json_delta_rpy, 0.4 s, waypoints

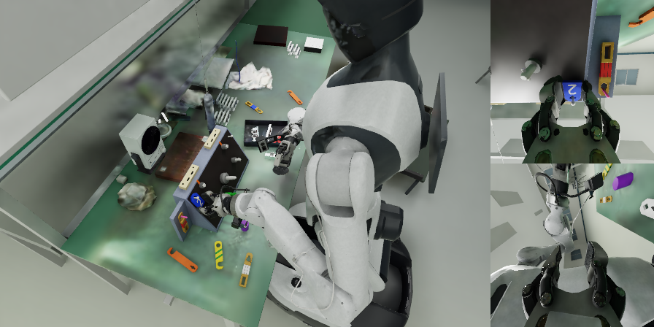R 187 33 198, 1 99 -10, -24 -9 -97, 46. L 386 249 142, 87 5 -50, -6 100 0, 33. Camera 48 628 995, 26 -56 -79, -91 -41 0

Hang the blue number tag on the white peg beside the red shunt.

{"right": {"position": {"x": -0.3, "y": 0.2, "z": -0.2}, "rotation": {"roll": -0.2, "pitch": -0.2, "yaw": -0.2}}, "left": {"position": {"x": 0.1, "y": -0.2, "z": -0.1}, "rotation": {"roll": -0.1, "pitch": 0.0, "yaw": 0.1}, "grip": 0.38}}
